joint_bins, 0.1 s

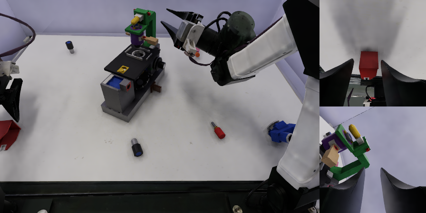R joints 16 110 52 84 -49 -51, 439 -69 249, 37 89 27, 22 -37 90, 32. L joints 19 99 65 -55 0 10, 249 399 45, 2 1 -100, 16 -99 -1, 58. Camera -85 -25 483, 64 -4 -76, -3 -100 3

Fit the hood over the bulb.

128 128 128 128 128 128 91 128 128 128 128 128 128 166
